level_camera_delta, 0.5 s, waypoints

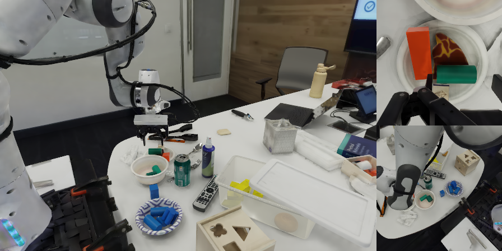R -164 555 944, 0 100 -3, -100 0 -1, 78. Camera 628, 0 44 90, 100 1 0

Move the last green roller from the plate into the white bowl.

R504534511502501498501
